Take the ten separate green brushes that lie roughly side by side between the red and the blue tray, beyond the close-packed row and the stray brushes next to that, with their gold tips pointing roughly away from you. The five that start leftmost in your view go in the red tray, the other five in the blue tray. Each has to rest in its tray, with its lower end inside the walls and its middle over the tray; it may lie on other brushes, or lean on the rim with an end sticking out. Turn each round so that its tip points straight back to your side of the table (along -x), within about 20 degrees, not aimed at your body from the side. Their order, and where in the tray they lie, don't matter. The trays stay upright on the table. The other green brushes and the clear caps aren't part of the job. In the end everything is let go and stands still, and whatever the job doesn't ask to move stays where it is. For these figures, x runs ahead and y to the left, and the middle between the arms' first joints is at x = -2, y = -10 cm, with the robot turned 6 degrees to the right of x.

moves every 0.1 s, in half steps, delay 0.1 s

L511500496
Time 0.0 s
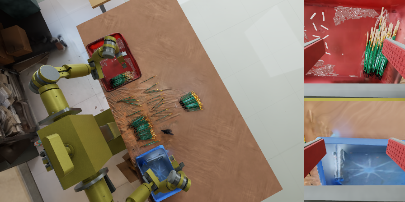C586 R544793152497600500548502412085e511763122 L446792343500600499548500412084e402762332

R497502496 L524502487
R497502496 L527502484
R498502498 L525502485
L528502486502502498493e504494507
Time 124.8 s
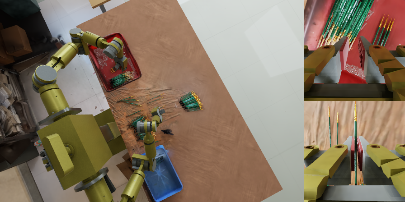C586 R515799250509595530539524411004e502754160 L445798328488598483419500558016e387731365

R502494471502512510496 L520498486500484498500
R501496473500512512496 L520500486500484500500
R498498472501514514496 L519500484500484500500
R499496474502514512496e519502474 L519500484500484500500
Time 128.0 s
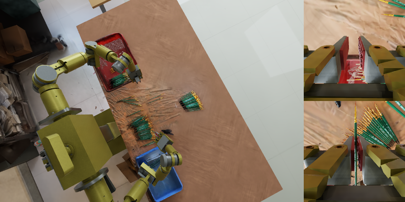C586 R511795204469591526438502422004e507764134 L477798305510598482411501455016e406741350

R496498472492520510496 L519504484500480500500
R496498472492520510496 L517504484500478500500
R499498474492520510496 L520504486500478500500e513522475
R499498474492520510496 L520506486500480500500e513522473
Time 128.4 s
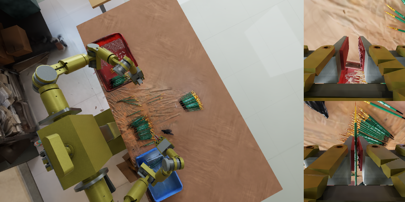C586 R511795198466591525426491433004e506766133 L481799302513598484419501441016e408743346

R497498474490520510496 L517508482498480500500
R497498474490520510496 L517508484500478500500
R497498474489518508496e504502481 L518508486500478500500
R498498472489518508496e508502478 L517508484500480500500
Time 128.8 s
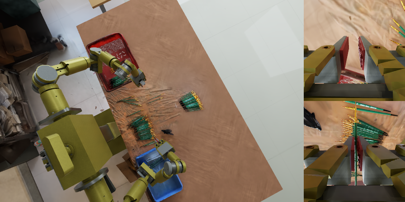C586 R510794192463590524418480446004e504767133 L485800299516598486430501428016e411747341

R500500469489520508496 L518508486500478500500
R498500472489520508496 L518508486500478500500e512522469
R496500472489518508496 L518508486500480500500e511522465
R497502474487520509496e507500476 L519508482498480500500
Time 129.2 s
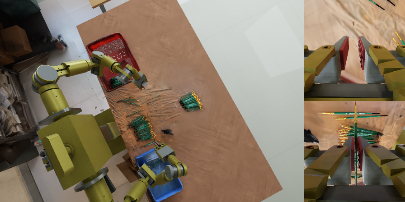C586 R509794186460589522413471460004e505767130 L489802296517598489443501418016e413749336

R499502474487520509496e512498469 L517508484500480500500
R500502469487518507496 L517508484500478500500
R498502472487518507496 L517508484500478500500
R496502472487518509496 L518508486500480500500
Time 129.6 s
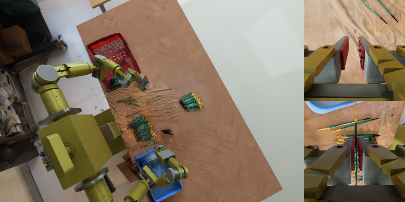C586 R509795181458589520410463476004e506767126 L493803293520598491458500409016e416752331

R497502474487518509496e513496465 L518508486500480500500e511518463
R499504474487518507496e517494456 L518508486500478500500e510520459
R501506467485518505496 L517508482498478500500
R498506470485518507496 L517508484500480500500
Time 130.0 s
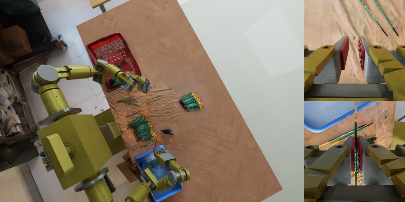C586 R508795175455588517411456493004e508767120 L496805290520598495473500404016e419754324

R496506472485518507496e512494469 L518508486500478500500
R497506474485516505496e516490460 L517508484500478500500
R499506467482516504496 L517508484500480500500
R500506469483518506496 L518508486500480500500
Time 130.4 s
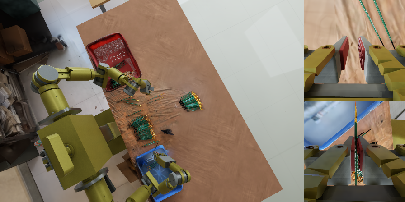C586 R507796169453587513413452510004e509766115 L500807288521598498490500401016e421755318

R499508474485518505496 L518508486500480500500
R497508474484516503496e513488463 L517508484500478500500
R496508472482516502496e519484455 L517508484500478500500
R501508467482516502496 L517506484500480500500
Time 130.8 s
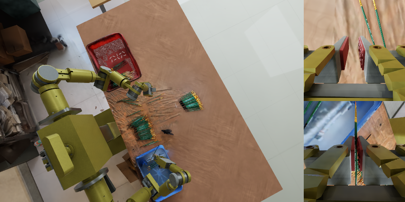C586 R507798163451587508417451528004e510765111 L504809285521598501506500400016e424754312

R500508471480520502496 L518506486500474500500
R499508474476524501496 L518506486500470500500
R499504484485514499496e515486472 L510504490500484500500e509488496
R497504486487514499496e517482466 L511504492500484498500e510488500
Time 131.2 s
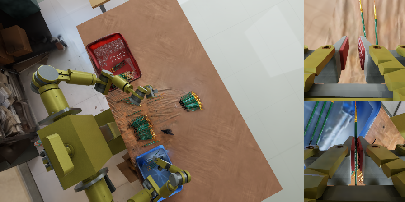C586 R506799158451587503423456547004e511764107 L507810282520598505524500403016e426753306

R499506476479520498496 L513506495500476500500
R500504482485514499496 L510506490500482500500
R499504484492510500496 L510506490500490500500
R499506484492510500496e509488474 L511508492500494500500
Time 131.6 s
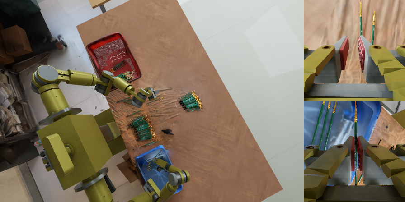C586 R506800155452588499429462560004e513762103 L509812281519598508537500407016e428751305

R499506484492508500496e512484471 L511508492e509488502
R500504482489508498496 L509508492500496500500e509486504
R499504486492508500496 L507506496
R500504488494506499496 L509506494500496500500
